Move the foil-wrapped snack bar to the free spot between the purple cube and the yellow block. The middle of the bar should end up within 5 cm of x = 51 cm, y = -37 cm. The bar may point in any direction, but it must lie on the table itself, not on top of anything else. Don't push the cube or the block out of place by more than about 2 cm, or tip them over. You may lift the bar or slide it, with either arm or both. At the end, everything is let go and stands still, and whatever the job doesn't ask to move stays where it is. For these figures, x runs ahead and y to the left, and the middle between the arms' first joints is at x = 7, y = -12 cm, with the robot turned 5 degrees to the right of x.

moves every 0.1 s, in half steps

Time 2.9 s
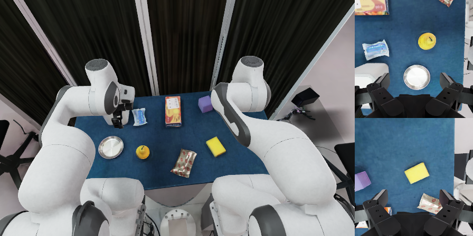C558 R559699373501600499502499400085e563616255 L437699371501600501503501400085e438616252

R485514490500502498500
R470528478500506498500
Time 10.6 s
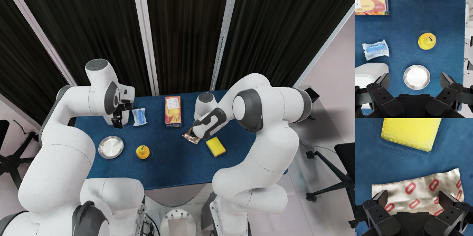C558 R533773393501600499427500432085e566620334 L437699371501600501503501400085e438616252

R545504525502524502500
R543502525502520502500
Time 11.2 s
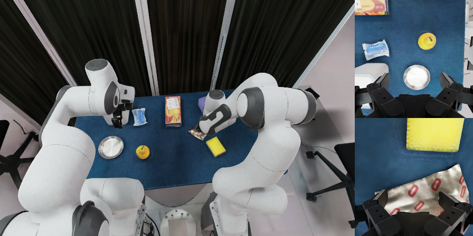C558 R545773399500600500414500449085e570620335 L437699371501600501503501400085e438616252

R521502508500510500500
R516502504500508500500
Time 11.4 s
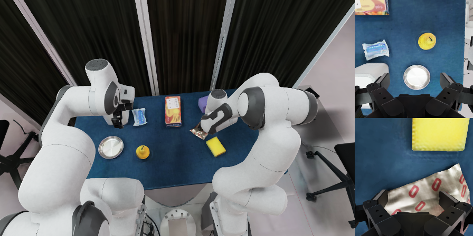C558 R547773400500600500412500452085e570621335 L437699371501600501503501400085e438616252

R514502504500506500500
R515502506500506500500
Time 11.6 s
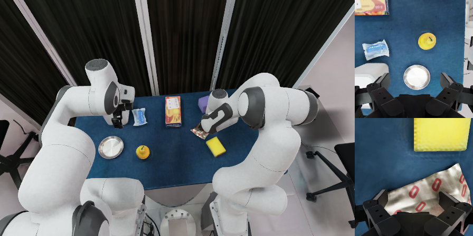C558 R548773400500600500411500454085e570621335 L437699371501600501503501400085e438616252

R517502506500506500500
R515502506498506500500
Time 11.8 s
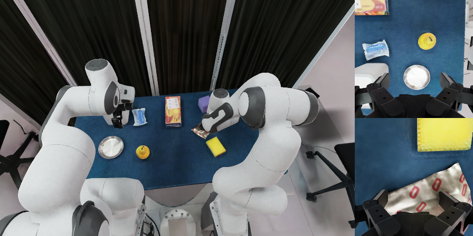C558 R549773401500600500410500456085e571621335 L437699371501600501503501400085e438616252

R513502506498506502500
R508502503
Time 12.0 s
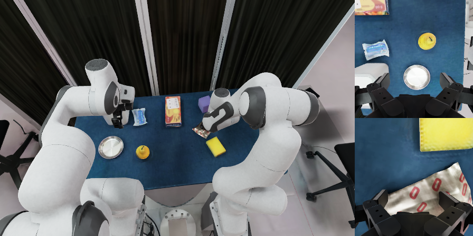C558 R551773401500600500409500458085e571621335 L437699371501600501503501400085e438616252

hold
hold
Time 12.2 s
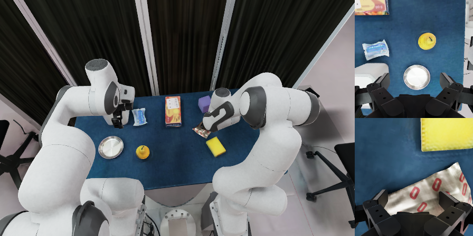C558 R551773402500600500409500458085e572621335 L437699371501600501503501400085e438616252

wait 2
R500482498
R500462500
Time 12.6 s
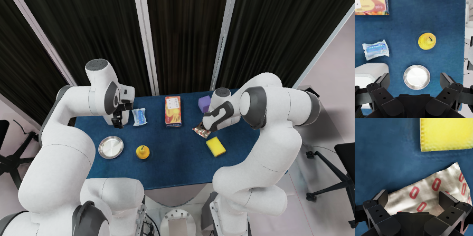C558 R551772401499600500409499458085e571620333 L437699371501600501503501400085e438616252

R500428504
R497410508
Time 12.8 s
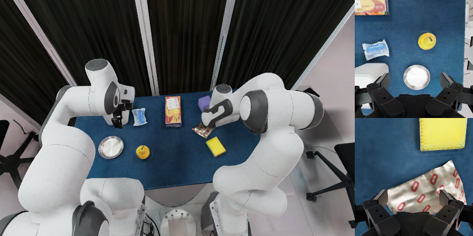C558 R551764402499600500409499458085e569616327 L437699371501600501503501400085e438616252

R490398517
R487394527
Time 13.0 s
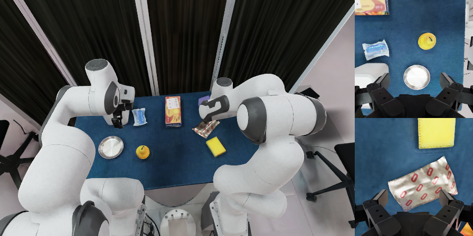C558 R550754404500600500409500458085e565613320 L437699371501600501503501400085e438616252

R484410532
R486428533
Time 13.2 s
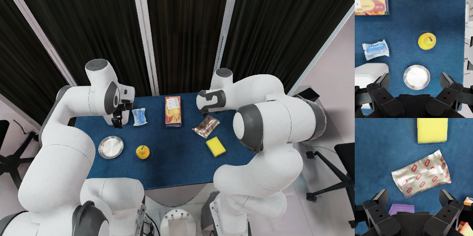C558 R548745408500600500409500458085e562611315 L437699371501600501503501400085e438616252

R492468517
R497490506
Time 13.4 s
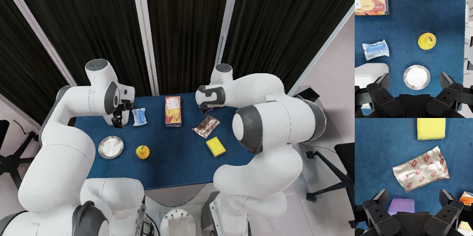C558 R547742410499600500409499458085e562611315 L437699371501600501503501400085e438616252

R500502496
hold
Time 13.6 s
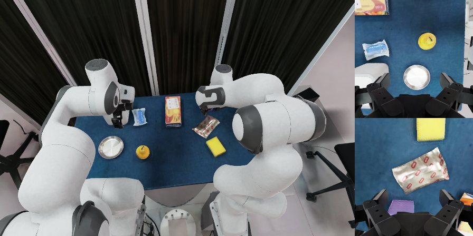C558 R547742409499600499409499458085e562611315 L437699371501600501503501400085e438616252

R500496502
hold
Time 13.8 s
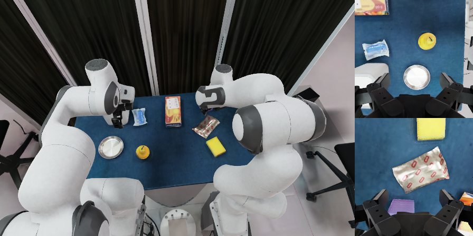C558 R547742409499600500409499458085e562611315 L437699371501600501503501400085e438616252

hold
hold
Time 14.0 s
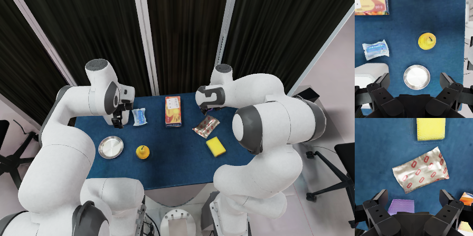C558 R547742409499600500409499458085e562611315 L437699371501600501503501400085e438616252

hold
hold
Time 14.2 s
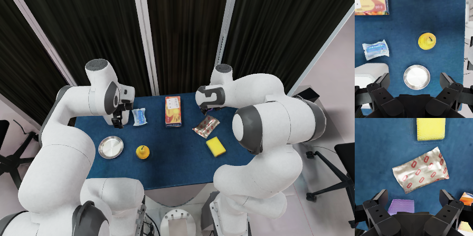C558 R547742409499600500409499458085e562611315 L437699371501600501503501400085e438616252

hold
hold
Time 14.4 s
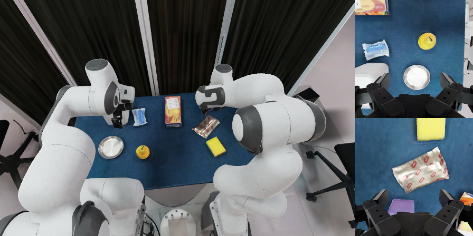C558 R547742409499600500409499458085e562611315 L437699371501600501503501400085e438616252

hold
hold
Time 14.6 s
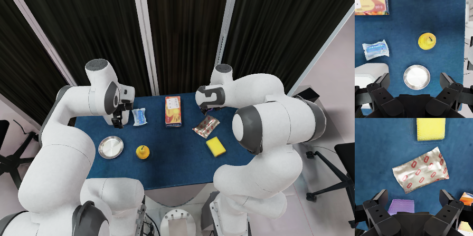C558 R547742409499600500409499458085e562611315 L437699371501600501503501400085e438616252

hold
hold
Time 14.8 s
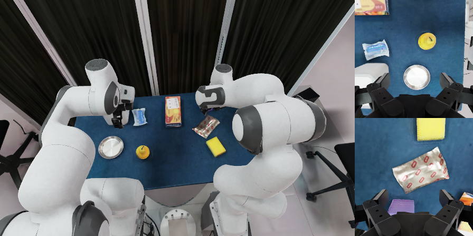C558 R547742409499600500409499458085e562611315 L437699371501600501503501400085e438616252

hold
hold
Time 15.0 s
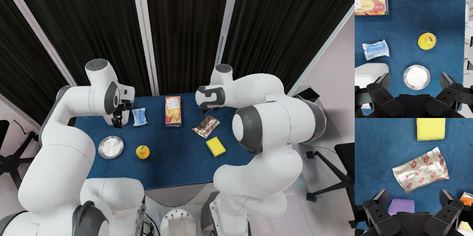C558 R547742409499600500409499458085e562611314 L437699371501600501503501400085e438616252

done
